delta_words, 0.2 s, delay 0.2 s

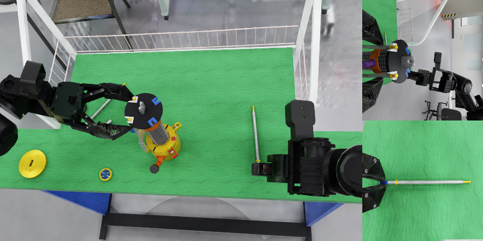R 55 832 219, -31 92 25, 95 32 -1, 7. L -206 657 304, 95 26 -14, -15 0 -99, 57. Camera 874, -15 91 39, 99 16 0

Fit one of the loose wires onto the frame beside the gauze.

R right 10 down 2 tipleft 13 close 7 L right 0 close 41
